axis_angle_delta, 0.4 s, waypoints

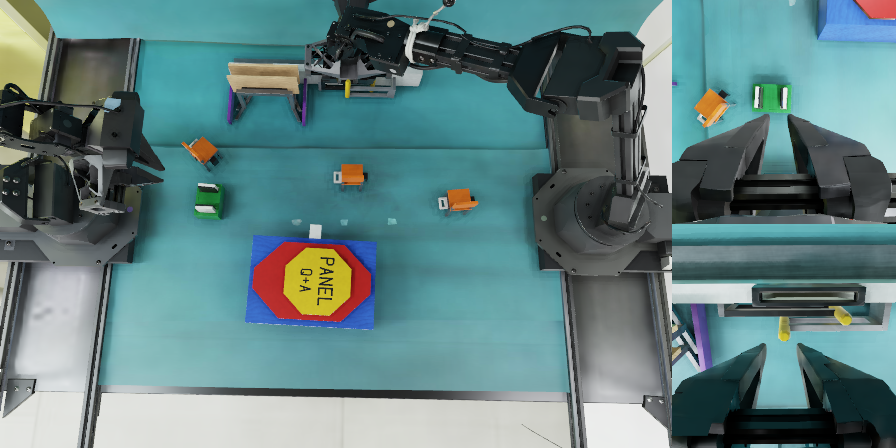R 261 -15 82, 20 1 -98, -1 -100 -1, 22. L 15 266 227, 0 -49 -87, -100 0 0, 13. Camera -205 1 869, 22 0 -97, 2 -100 0

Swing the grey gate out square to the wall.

right position: 0.3 -0.3 -3.0; rotation: -0.85 0.52 0.07 1.7; gripper: 2.1
left position: 0.0 0.0 0.0; gripper: 1.2
